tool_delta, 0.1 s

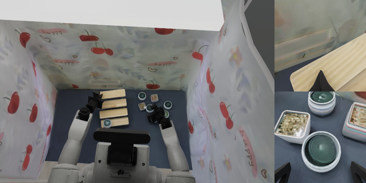R 128 1453 496, -39 65 66, 86 0 51, 89. L -232 1268 547, 36 48 80, 91 -1 -41, 0. Camera 1486, 1 91 41, 100 -1 0

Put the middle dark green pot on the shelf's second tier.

R511502517500501500501 L495500500501498499500
